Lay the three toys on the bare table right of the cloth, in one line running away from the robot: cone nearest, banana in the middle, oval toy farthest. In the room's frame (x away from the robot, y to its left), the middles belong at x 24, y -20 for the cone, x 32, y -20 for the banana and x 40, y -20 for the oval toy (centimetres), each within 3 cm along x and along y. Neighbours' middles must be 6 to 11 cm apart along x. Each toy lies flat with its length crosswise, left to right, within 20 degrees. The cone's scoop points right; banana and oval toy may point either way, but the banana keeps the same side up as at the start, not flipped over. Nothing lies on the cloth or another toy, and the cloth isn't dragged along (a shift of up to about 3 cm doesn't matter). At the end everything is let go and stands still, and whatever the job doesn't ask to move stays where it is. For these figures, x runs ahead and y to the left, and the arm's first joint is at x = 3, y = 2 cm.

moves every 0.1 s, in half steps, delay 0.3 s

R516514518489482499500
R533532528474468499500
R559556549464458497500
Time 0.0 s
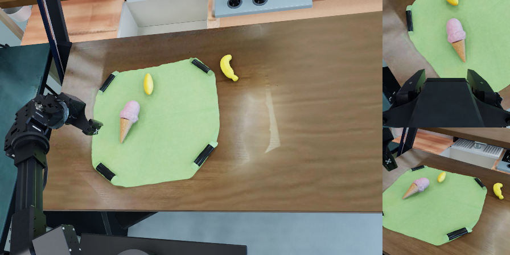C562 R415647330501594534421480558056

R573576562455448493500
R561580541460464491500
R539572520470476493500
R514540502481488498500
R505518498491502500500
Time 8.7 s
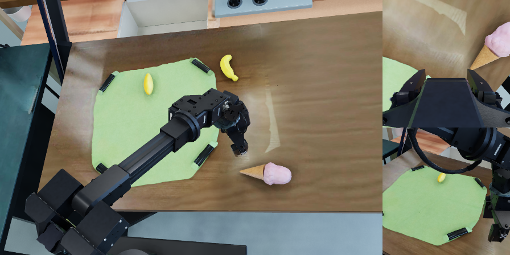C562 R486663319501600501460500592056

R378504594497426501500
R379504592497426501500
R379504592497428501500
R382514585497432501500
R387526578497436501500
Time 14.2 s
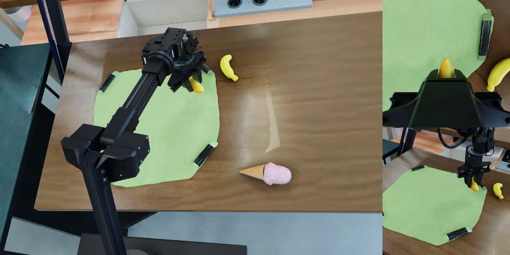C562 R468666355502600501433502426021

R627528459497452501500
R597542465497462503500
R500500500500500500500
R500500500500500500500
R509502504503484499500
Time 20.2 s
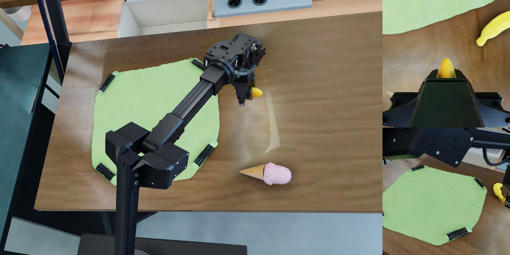C562 R496668347502600502479502402021

R508526493
R508520493
R507514494500500500536
R507512494499500502536
R508514493499502502528
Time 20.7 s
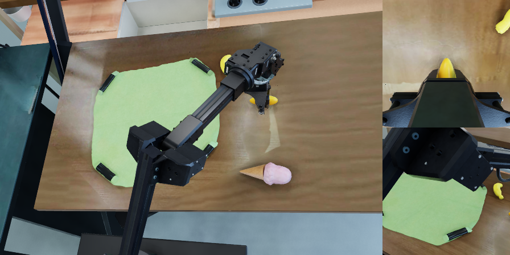C562 R502675346501600500491500400021

R508512493499502502509
R506512492
R505510494
R503506497
hold
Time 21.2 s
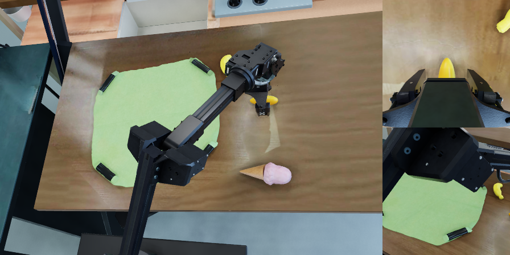C562 R502676346501600500491500400055

hold
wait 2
R505486504
R506476507
R502464505
R498454499
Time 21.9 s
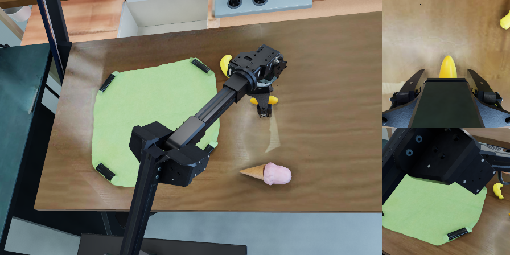C562 R503676346501600500490500400056

R483450514502526501500
R467448533505554502500
R450456552508566502500
R438472564509570504500
R426484572512566503500
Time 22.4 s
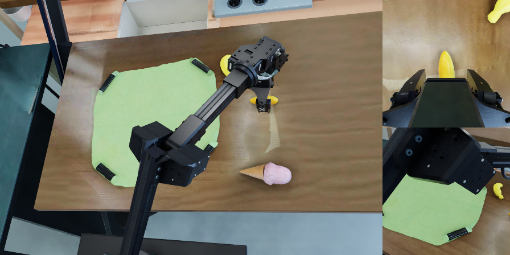C562 R503671346500600499475499403056

R423490573513566501500
R425500569511568501500
R427502568511568501500
R442512550507552499477
R458520534506536496477
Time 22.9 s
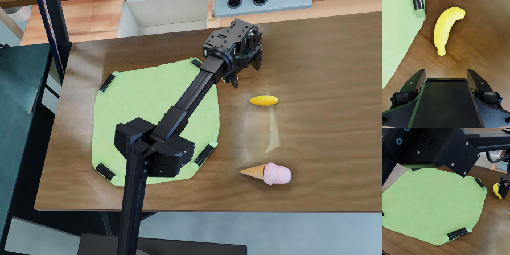C562 R491666360500600508417505444056

R473518516502516496487
R487506505
R488502501
R490504502
R490502502
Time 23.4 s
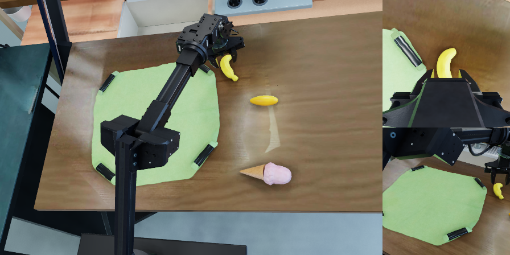C562 R483667370505598517402509480033

R490502502
R490502502
R494500499
hold
hold
hold
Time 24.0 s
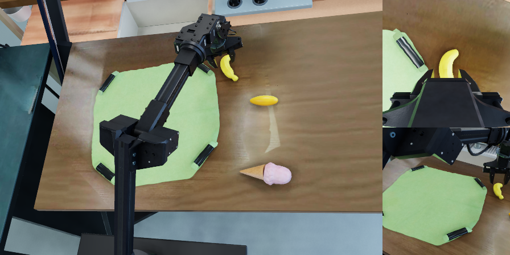C562 R482667370505599516403509479033

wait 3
R511518501497492501500
R523538497493486501500
R521546498495492502500
R513538501
R511516501502502501468
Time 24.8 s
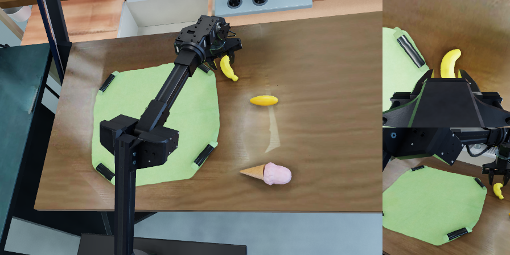C562 R482670370505599514403508475033

R511506501502502501468
R509500500502502501478
R509500500502502501478
R509500500502502501478
R509480500
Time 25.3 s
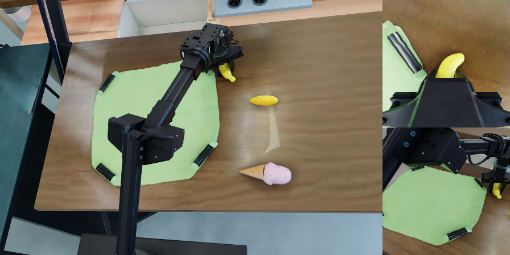C562 R482676370504599511404507472023

R509462500
R506444501
R504434500
R504452502
R505470502
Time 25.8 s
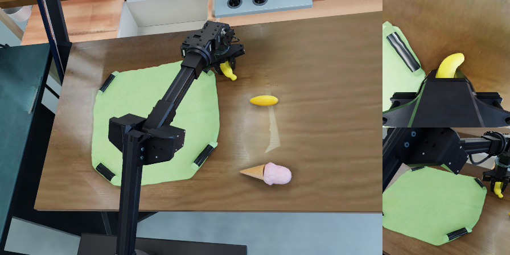C562 R483674370504599511404507473023

R503484499
R503488499
R503488499
R503490499
R503490499
R503490499
hold
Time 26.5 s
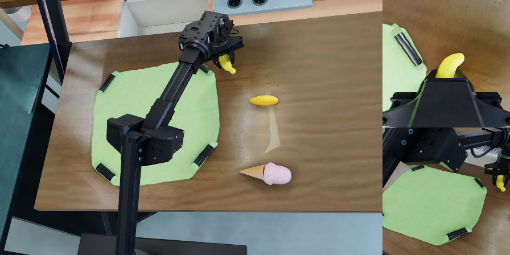C562 R483669370504599511404507473023

hold
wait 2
R508502477500482500490
R517504453500464500490
R533500418500448500490
R545502397500434500490
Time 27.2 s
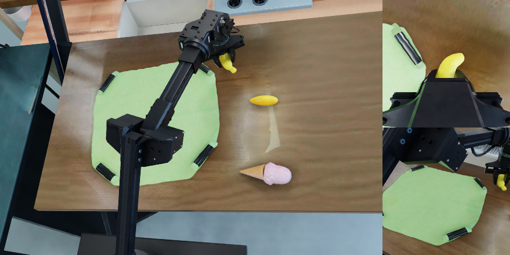C562 R483667370504599511405508469023

R550502386502430501490
R553502384504430502490
R550506380502430501490
R552510381502430501490
R541526406500442500490
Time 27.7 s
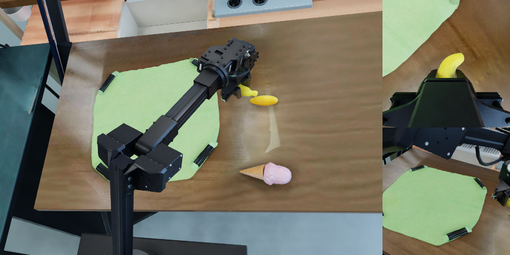C562 R491668348498599510443507418023

R530542430499456502490
R512540464499476502490
R501538487499496502490
R496528498
R492522498
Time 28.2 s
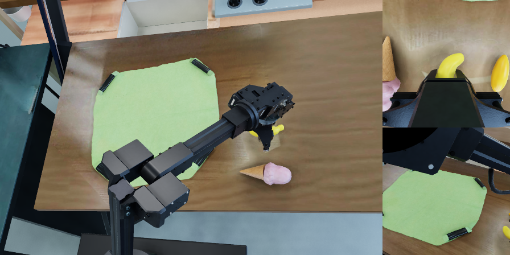C562 R501672325493599507497507400023

R495516498498500504534
R495514498498500504534
R495512498499500502527
R496512500499500502508
R496512498
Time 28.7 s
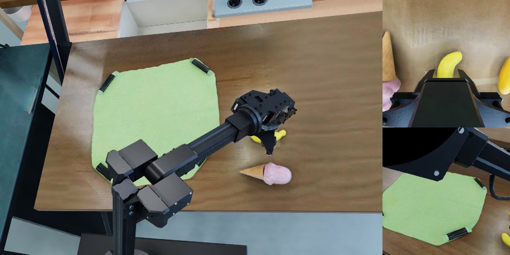C562 R502675324494600508498507400039

R496510500
R497504501
hold
R498504499
hold
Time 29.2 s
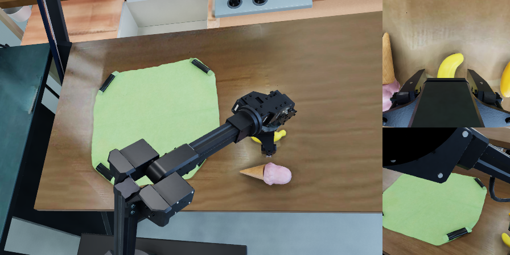C562 R502676324493599507498507400056

R505488504
R509476509
R509464504
R505456498
R502430496
R502406496
R474392499502502495500
R441396495
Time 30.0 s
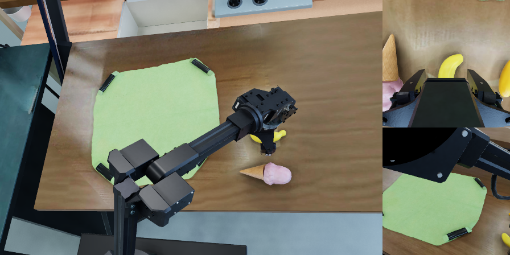C562 R501674324490599505499505400056

R412428495
R395462494502496496500
R411482497501494498500
R436486501503494497500
R469490501
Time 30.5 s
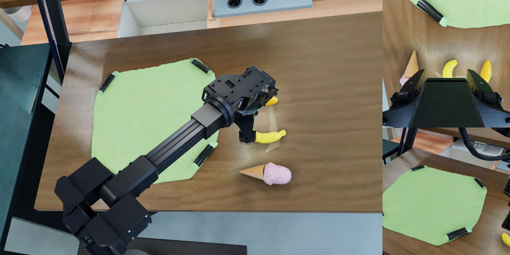C562 R493653322491599508494507400056

R488490501
R497492503
R497492501
R497492503
R497494503
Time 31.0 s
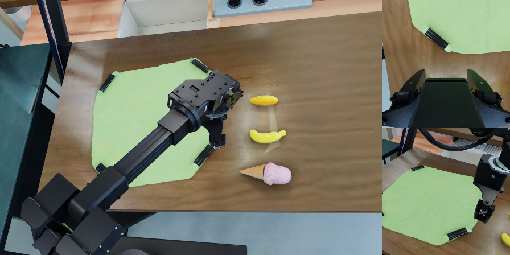C562 R480652321490599506497506400056

R497494501
R499496502
hold
hold
hold
hold
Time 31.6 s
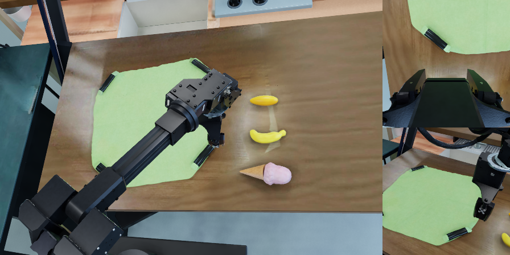C562 R479651321491599507498506400056

hold
hold
hold
hold
hold
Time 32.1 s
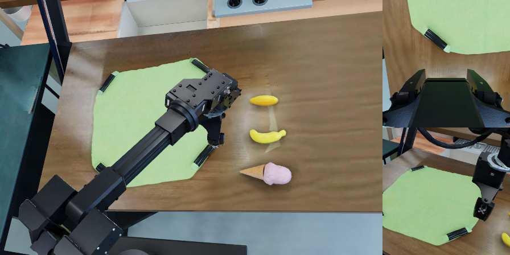C562 R479651321491599507498506400056

hold
hold
hold
hold
hold
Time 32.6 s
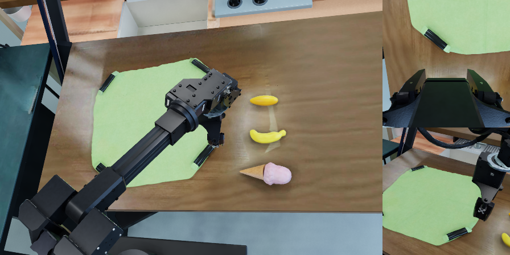C562 R479651321491599507498506400056

done
